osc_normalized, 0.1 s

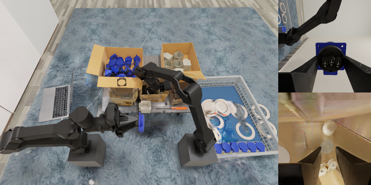R 326 -111 26, 11 -41 -90, -3 -91 41, 23. L 23 30 285, 4 -100 8, 0 8 100, 38. Camera -197 15 822, 55 0 -84, 0 -100 0

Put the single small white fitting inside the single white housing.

[-0.004, -0.005, 0.000, 0.000, 0.000, 0.000, 0.40, 0.000, 0.000, 0.000, 0.000, 0.000, 0.000, 0.29]
